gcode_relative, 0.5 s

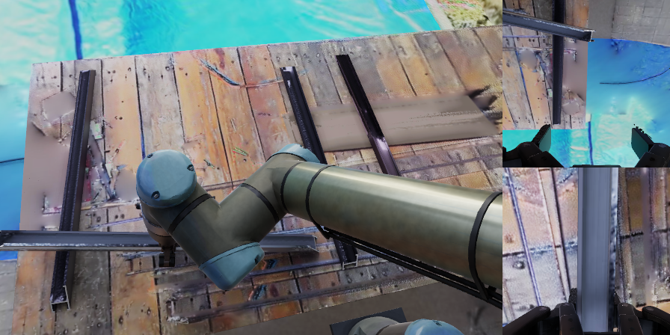R 298 70 44, 1 8 -100, -99 17 0, 36. L 379 361 409, 47 2 -88, 0 100 2, 87. Camera 92 25 766, 42 -19 -89, -21 -97 11

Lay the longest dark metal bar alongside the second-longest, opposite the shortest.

T1 G91 G1 X-0.9 Y0.3 Z30.9 A0.1 B-0.1 C0.0 S0.0
